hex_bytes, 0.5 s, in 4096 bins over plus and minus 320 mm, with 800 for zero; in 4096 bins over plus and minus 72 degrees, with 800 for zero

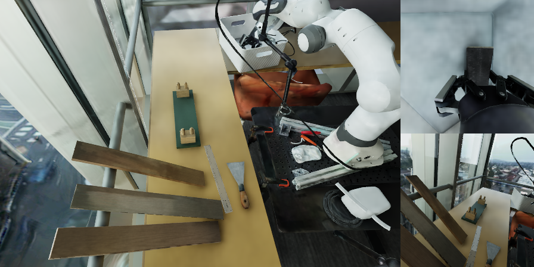R 279 794 1233, -45 89 -3, -89 -45 -10, 66. Camera 827, 0 80 60, 100 0 0

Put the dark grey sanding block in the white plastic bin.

8008047FB800800800B23
